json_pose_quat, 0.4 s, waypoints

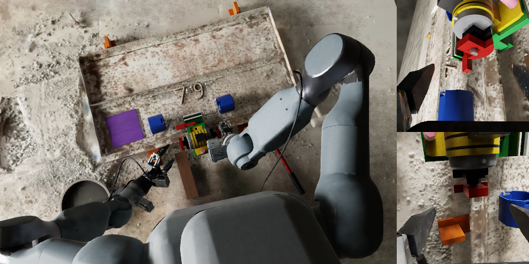R 294 -89 167, 33 5 -94, 94 5 33, 85. L 274 122 147, 59 -71 -37, -57 -5 -82, 84. Camera 140 43 1331, 16 -3 -99, -21 -98 0
{"right": {"position": [0.294, -0.089, 0.167], "rotation": [0.107, 0.675, 0.718, 0.132], "gripper": 0.085}, "left": {"position": [0.274, 0.122, 0.147], "rotation": [0.057, -0.463, 0.687, -0.557], "gripper": 0.084}}

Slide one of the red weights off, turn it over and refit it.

{"right": {"position": [0.292, -0.088, 0.169], "rotation": [0.117, 0.669, 0.722, 0.130]}, "left": {"position": [0.262, 0.118, 0.143], "rotation": [0.077, -0.442, 0.686, -0.573], "gripper": 0.085}}
